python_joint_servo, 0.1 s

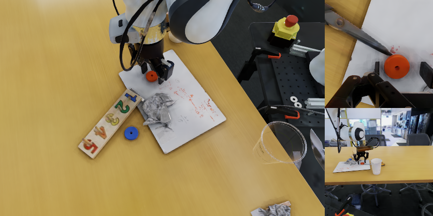R joints -7 27 11 -121 -8 147 -45, 569 51 21, -3 2 -100, -81 59 3, 63. Camera 520 427 544, 3 -45 -89, -100 -4 -1
arm.servo_j([-0.118, 0.469, 0.194, -2.118, -0.132, 2.570, -0.778])
arm.gripper.move(0.063)

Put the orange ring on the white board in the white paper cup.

arm.servo_j([-0.113, 0.465, 0.185, -2.129, -0.151, 2.597, -0.768])
arm.gripper.move(0.062)
